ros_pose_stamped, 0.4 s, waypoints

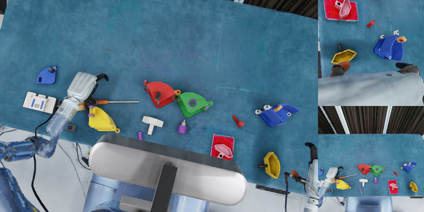R 315 -429 208, 45 28 -85, 89 -4 46, 89, tips 0 81 132, -8 157 136, -13 79 74, -29 85 66, -47 88 59. L 417 261 43, 8 -60 -80, 99 -7 15, 76, tips 1 86 130, 13 154 135, 23 76 91, 36 81 76, 55 87 71. Camera 216 -5 1103, 18 4 -98, 23 -97 0
right_pose: {position: {x: 0.3148, y: -0.4288, z: 0.2076}, orientation: {x: 0.670, y: 0.689, z: 0.268, w: 0.066}}
right_gripper: {position: 0.0886}
right_thumb: {thumb_x: -0.0002, thumb_y: 0.0812, thumb_z: 0.1322}
right_index: {index_x: -0.0078, index_y: 0.1573, index_z: 0.1357}
right_middle: {middle_x: -0.0129, middle_y: 0.0787, middle_z: 0.0738}
right_ring: {ring_x: -0.0289, ring_y: 0.0846, ring_z: 0.0657}
right_little: {little_x: -0.0466, little_y: 0.0877, little_z: 0.0589}
left_pose: {position: {x: 0.4173, y: 0.2612, z: 0.0425}, orientation: {x: 0.710, y: 0.629, z: -0.179, w: 0.263}}
left_gripper: {position: 0.0762}
left_thumb: {thumb_x: 0.0010, thumb_y: 0.0857, thumb_z: 0.1295}
left_index: {index_x: 0.0129, index_y: 0.1538, index_z: 0.1353}
left_middle: {middle_x: 0.0228, middle_y: 0.0760, middle_z: 0.0915}
left_ring: {ring_x: 0.0364, ring_y: 0.0814, ring_z: 0.0755}
left_little: {little_x: 0.0548, little_y: 0.0872, little_z: 0.0714}

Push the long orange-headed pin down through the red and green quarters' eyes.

right_pose: {position: {x: 0.3148, y: -0.4287, z: 0.2076}, orientation: {x: 0.669, y: 0.690, z: 0.267, w: 0.066}}
right_gripper: {position: 0.0968}
right_index: {index_x: -0.0078, index_y: 0.1572, index_z: 0.1358}
left_pose: {position: {x: 0.4116, y: 0.2498, z: 0.0339}, orientation: {x: 0.770, y: 0.567, z: -0.196, w: 0.215}}
left_gripper: {position: 0.0844}
left_thumb: {thumb_x: 0.0010, thumb_y: 0.0859, thumb_z: 0.1293}
left_index: {index_x: 0.0130, index_y: 0.1534, index_z: 0.1354}
